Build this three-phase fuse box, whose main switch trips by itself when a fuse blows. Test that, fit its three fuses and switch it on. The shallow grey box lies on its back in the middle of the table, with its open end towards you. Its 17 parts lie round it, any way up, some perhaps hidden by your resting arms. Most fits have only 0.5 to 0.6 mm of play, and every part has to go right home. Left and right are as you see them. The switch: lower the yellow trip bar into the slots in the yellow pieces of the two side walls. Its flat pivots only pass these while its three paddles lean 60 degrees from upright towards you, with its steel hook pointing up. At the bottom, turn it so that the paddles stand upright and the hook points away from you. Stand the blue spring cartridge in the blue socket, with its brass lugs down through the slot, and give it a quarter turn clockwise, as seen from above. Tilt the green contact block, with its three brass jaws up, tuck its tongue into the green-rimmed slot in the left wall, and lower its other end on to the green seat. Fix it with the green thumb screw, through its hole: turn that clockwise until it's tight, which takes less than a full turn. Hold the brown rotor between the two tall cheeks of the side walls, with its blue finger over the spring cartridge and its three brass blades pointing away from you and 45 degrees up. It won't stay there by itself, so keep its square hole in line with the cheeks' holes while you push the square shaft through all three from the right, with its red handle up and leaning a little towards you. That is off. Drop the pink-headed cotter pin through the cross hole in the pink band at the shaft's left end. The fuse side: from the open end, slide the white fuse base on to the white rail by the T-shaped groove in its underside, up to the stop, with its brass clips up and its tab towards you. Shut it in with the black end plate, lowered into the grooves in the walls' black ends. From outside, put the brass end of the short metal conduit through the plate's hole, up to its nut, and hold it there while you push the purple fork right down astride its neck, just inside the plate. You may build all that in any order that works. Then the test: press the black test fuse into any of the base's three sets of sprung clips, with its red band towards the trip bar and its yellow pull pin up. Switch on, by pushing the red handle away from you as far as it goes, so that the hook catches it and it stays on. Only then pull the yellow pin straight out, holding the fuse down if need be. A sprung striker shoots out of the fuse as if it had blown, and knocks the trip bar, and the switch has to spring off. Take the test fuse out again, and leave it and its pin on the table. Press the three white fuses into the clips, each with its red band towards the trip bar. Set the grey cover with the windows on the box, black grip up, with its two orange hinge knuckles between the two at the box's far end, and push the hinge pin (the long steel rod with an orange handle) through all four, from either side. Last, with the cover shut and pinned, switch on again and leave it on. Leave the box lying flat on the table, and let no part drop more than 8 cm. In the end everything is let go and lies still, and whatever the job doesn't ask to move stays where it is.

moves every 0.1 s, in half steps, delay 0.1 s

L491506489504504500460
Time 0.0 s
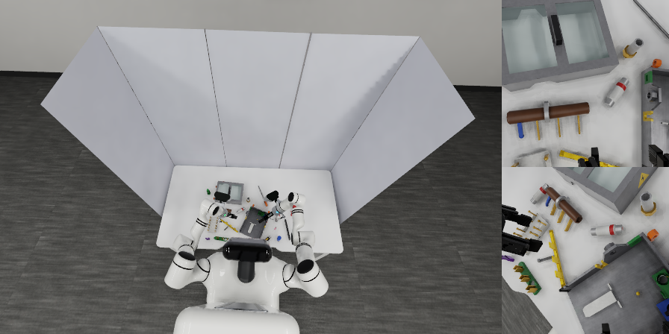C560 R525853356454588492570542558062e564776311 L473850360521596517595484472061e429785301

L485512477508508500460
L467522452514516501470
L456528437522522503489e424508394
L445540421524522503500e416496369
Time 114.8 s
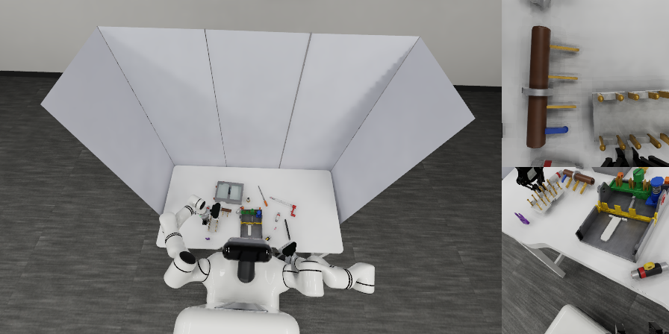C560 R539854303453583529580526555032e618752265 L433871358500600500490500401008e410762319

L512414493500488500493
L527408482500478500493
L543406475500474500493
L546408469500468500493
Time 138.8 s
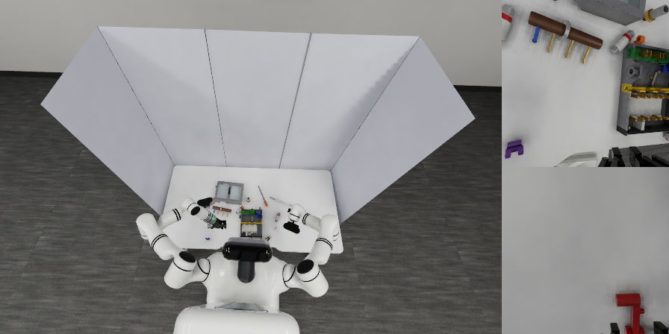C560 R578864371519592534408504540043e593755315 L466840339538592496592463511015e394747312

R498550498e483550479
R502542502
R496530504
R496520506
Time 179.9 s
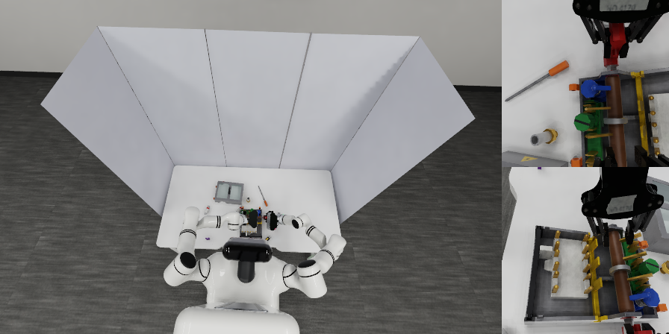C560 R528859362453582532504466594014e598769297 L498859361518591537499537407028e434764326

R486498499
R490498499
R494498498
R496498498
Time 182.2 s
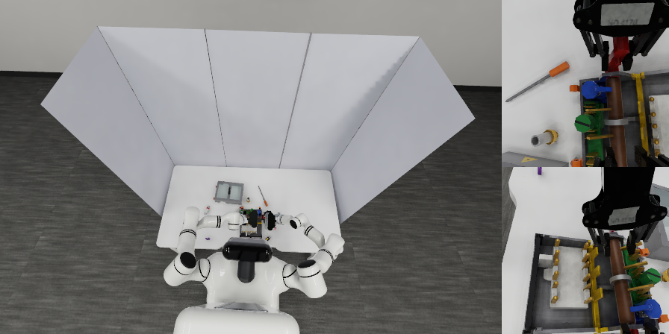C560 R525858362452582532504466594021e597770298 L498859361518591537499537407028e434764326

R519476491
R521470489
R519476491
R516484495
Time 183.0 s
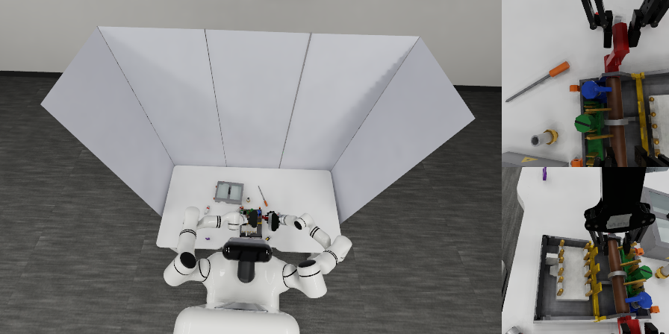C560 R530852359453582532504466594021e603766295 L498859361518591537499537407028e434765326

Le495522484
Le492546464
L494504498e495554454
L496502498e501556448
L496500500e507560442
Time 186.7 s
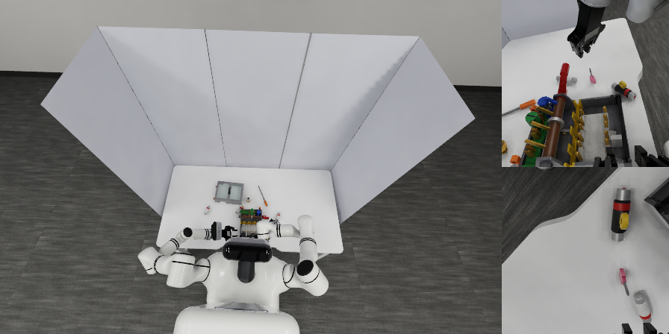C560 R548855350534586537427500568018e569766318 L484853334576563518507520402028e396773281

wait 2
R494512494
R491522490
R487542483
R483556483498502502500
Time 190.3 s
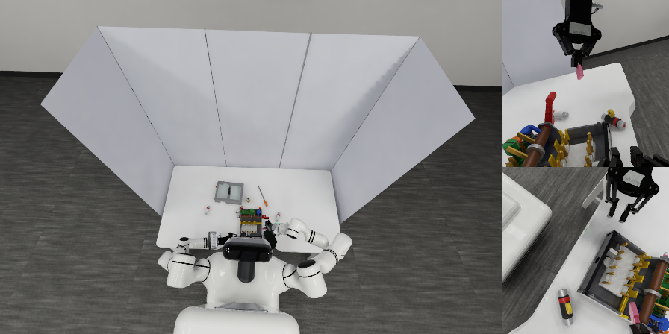C560 R527840339464590526456459580003e603764296 L490858326593534517510523403018e415787281

R462526472473516558498
R460534474471514556498
R463544476467512552498
R456550475467510550498
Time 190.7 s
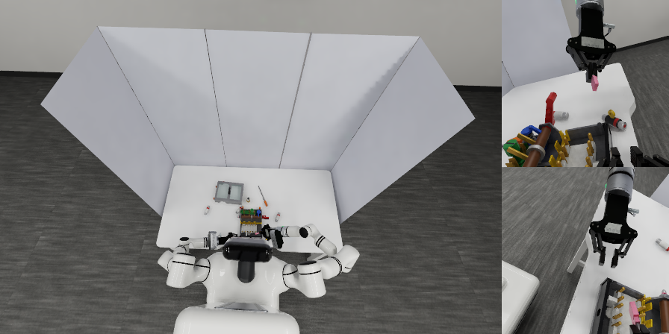C560 R519846334432572514477461589003e606767285 L490858326593534517510523403018e415787281

R454544475471508544498
R456536475474504536498
R467522486481500523498
R473512492489500517498
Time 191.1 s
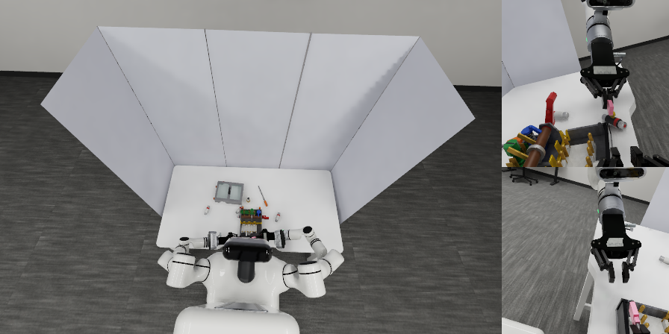C560 R513856329415553505489473596003e594780284 L490858327593534517510523403018e415787281

R484502497496500508498
R492500496
hold
hold
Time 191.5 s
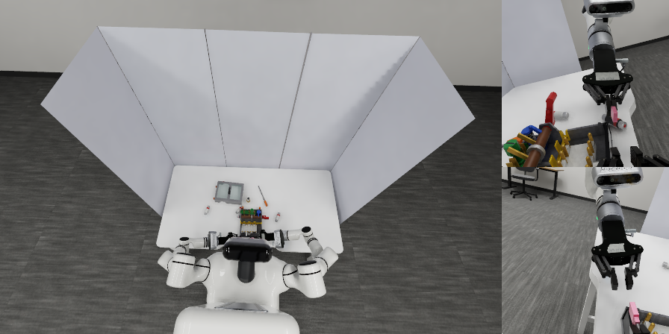C560 R510857329413548504491476597003e589782286 L490858327593534517510523403018e415787281

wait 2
L510494497
L522486497502500500500
L538478494504500502500
L546474493
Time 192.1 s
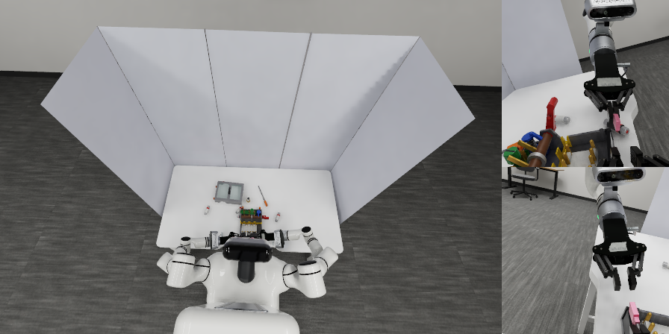C560 R510857329413548504490476596003e589782286 L494855327592534518510524404018e415787279

L548486497
L544506501
L536510502
L528510502
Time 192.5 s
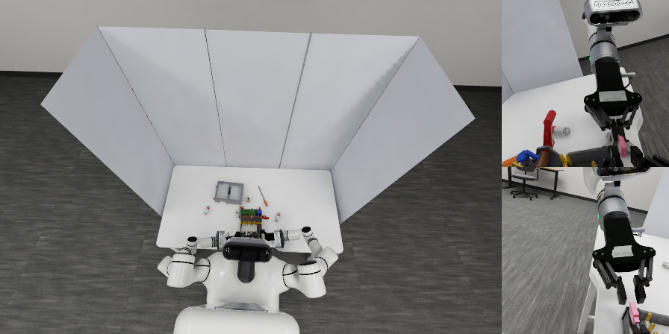C560 R510857329413548504490476596003e589782286 L503853327592534519510525404018e416788276

L518510501
L516506501
L508504500502500500482
L504502498502500500482
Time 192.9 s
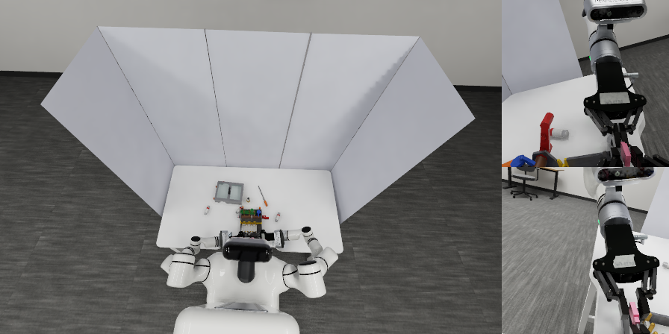C560 R510857329413548504490476596003e589782286 L507855328592534518510526404013e419789277

L500502498500500500493
L500502500500500500495
L498502500500500500495
L498500500500500500495
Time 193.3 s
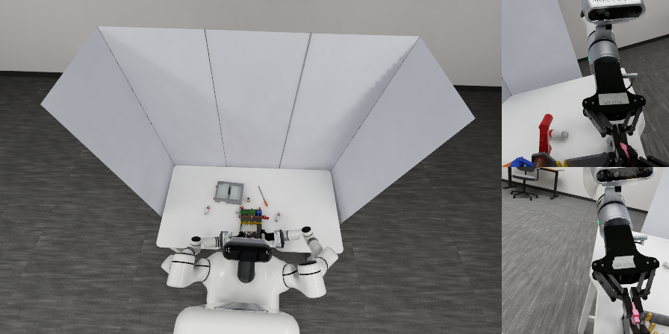C560 R510857329413548504490476596003e589782286 L507855327592534518510526404006e419789277

hold
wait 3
R500500502500500500514
R500500502500500500509
R500500500500500500506
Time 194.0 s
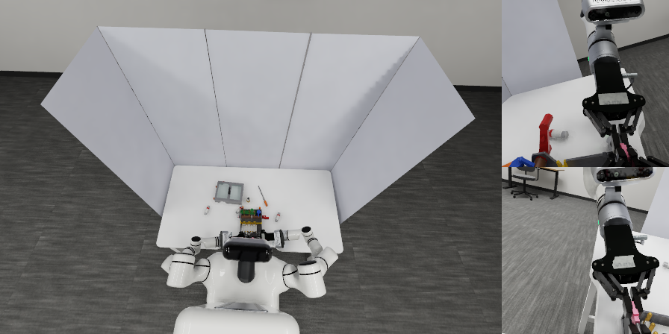C560 R510857329413548503490476596008e589782287 L507855327592534518510526404006e419789277

hold
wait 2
R512492499
R524486499
R548478499
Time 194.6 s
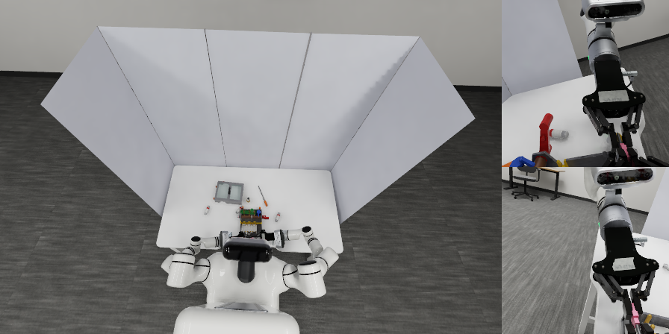C560 R511856328412548503490475596012e590781286 L507855327592534518510526404006e419789277

R564470500
R570470502
R566470502
R551484511502502492500 L496492500492498504495
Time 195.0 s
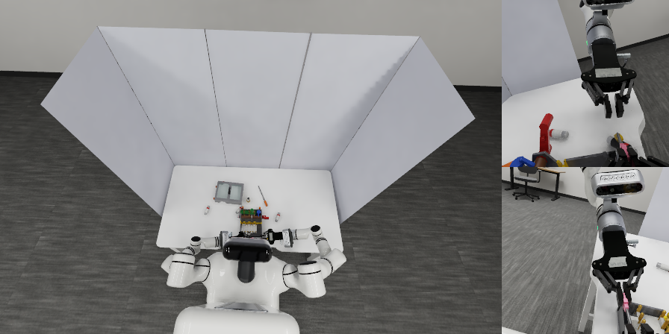C560 R522850328412548503490475596012e597777284 L507855327592534518510526404006e418789277

R539498522501504488500 L488482503485494509495
R548512527503502484500 L476466503477490515495
R562524530505502482500 L466458504469486522495e401440518
R578528533505502482500 L464456506471486522495e401424548
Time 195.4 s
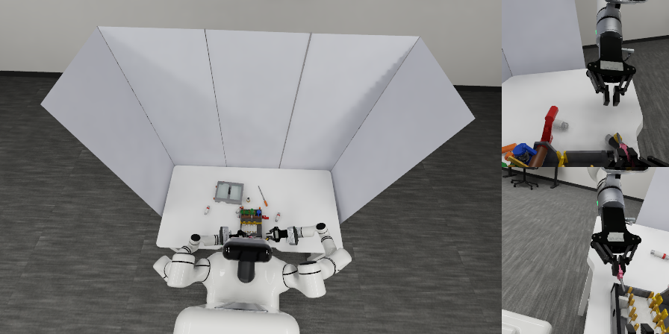C560 R532850332417555505489475596012e601774285 L504849328588543518516509402006e409783276

R588530531505502482500 L464462508473486522495
R578524527505502486500 L469472512477486521495
R565518522503502488500 L473478516481486521495
R543510515502502492500 L475488522479484523495
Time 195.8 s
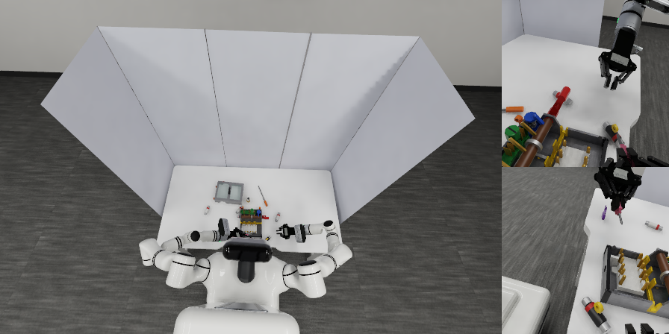C560 R548856338424564508488473595012e601771289 L498842329579560517530487405006e393768290

R531506512502502494500 L475490526477482523495
R516502507 L470506534468470532495
R506500504 L463520546462460538495e535534520
L467530548464454540495
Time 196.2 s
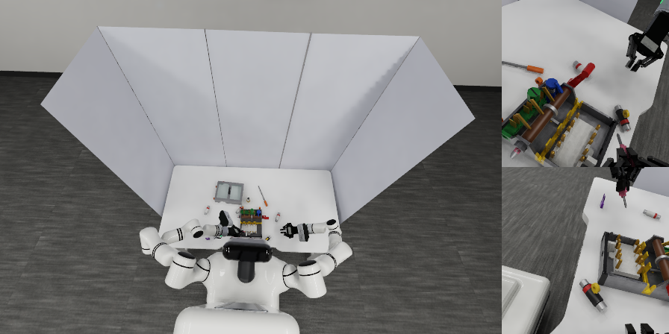C560 R553857339426567510488473595012e601770291 L493842334563576514551473419005e395762302

L475534544464452538495
L479524549468448538495
L481516551470444540495
L491500553476448539495
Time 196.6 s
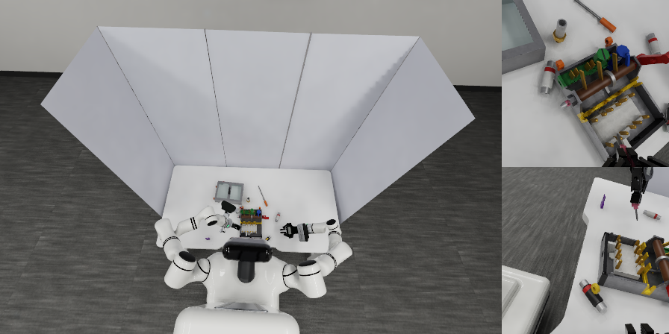C560 R553857340426567510488473595012e601770291 L486848344533594511586475456005e410766314

L497488554480448537495
L505490548488458531495
L504502538493468524495
L502524528495480516495
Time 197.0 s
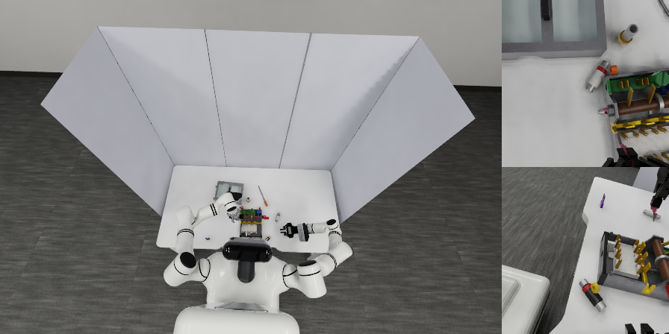C560 R553857340426567510488473595012e601770291 L485848355506600506600495492005e432763327

L501540524498490508495
L501538516
L500532508
L500518504
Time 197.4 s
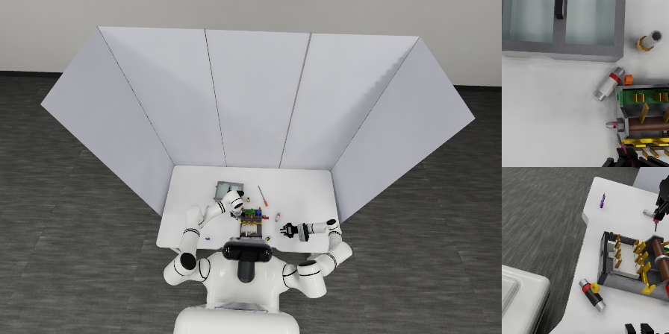C560 R553857340426567510488473595012e601770291 L485855359500600505600500500005e441763328

L498506502
hold
hold
hold
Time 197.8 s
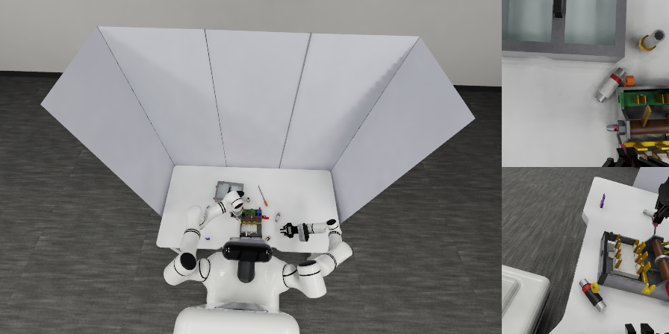C560 R553857340426567510488473595012e601770291 L485856359500600505600500500005e442763327

L498502504
L498502504
L500504502
L500506502
L500506502
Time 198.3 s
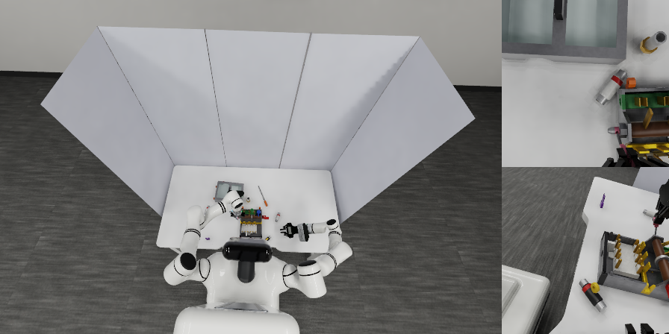C560 R553857340426567510488473595012e601770291 L485857360500600505600500500005e442763327

L498504502
L500502500
L500502498
L500502500
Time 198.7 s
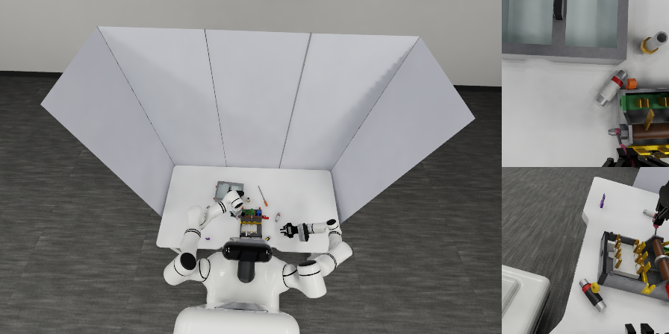C560 R553857340426567510488473595012e601770291 L485857360500600505600500499005e442763327

L502502502
L500504502
L500506502
L500504502e502492504
Le502492506
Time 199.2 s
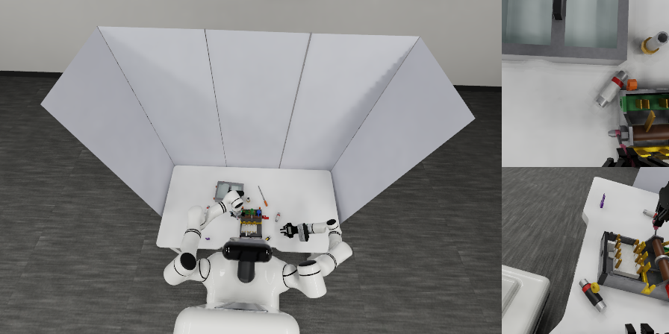C560 R553857340426567510488473595012e601770291 L485858361500600505600500499005e443763327

hold
hold
hold
L500508502
L500514506
